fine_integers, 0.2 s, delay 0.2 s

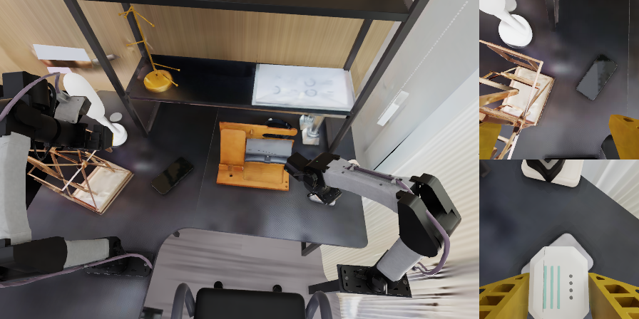R 273 -267 77, 30 -48 -82, -80 -59 5, 46. L 268 442 310, 46 -1 -89, 0 -100 1, 94. Camera -87 14 842, 51 3 -86, 6 -100 0
27305,-26658,7726,24498,-12100,7238,4559,26808,44155,30970,30395,47,7372,9400

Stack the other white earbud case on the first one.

27305,-27070,5930,24444,-12632,7491,3319,26815,44152,30987,30391,44,7386,9400
